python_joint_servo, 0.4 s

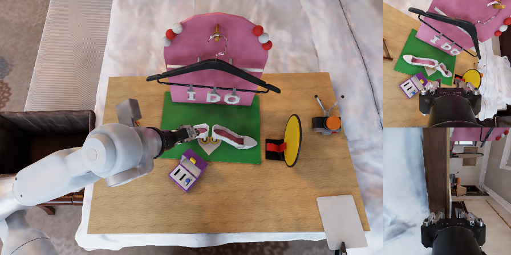R joints 64 -59 -148 91 -52 -4 55, 243 -444 76, 99 -17 -1, 1 0 100, 30. L joints -9 -37 15 -127 -167 1 -88, 442 81 406, 48 -39 -79, 24 -80 54, 39. Camera 167 26 1077, 40 8 -91, 14 -99 -2
right.servo_j([1.119, -1.038, -2.583, 1.583, -0.909, -0.071, 0.957])
right.gripper.move(0.030)
left.servo_j([-0.154, -0.653, 0.254, -2.212, -2.907, 0.023, -1.528])
left.gripper.move(0.039)

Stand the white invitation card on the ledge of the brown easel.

right.servo_j([1.124, -1.064, -2.552, 1.590, -0.937, -0.052, 0.929])
right.gripper.move(0.000)
